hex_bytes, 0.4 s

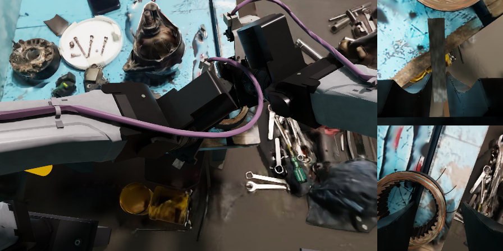R 83 517 282, -23 77 60, 93 0 36, 61. L -33 517 161, 22 91 34, 83 1 -55, 18. Camera 562, -6 93 36, 100 6 0

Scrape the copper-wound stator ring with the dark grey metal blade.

7EE80081B8008008004F58108038007F17FB80DF25
